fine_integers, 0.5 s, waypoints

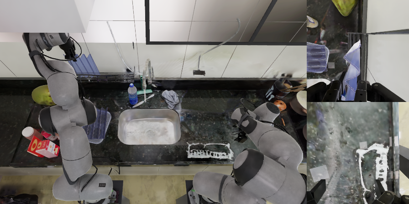R 328 -520 160, 2 12 -99, -99 14 0, 88. L 717 480 419, 12 -2 -99, 99 1 12, 23. Camera -103 9 1257, 52 -1 -86, 0 -100 1
32779,-51978,16037,-19971,23012,1245,8840,71663,47960,41918,21390,21652,1054,2301

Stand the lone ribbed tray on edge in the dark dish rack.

32782,-51978,16037,-19967,23018,1239,8840,71810,48063,41326,21538,21601,1302,0
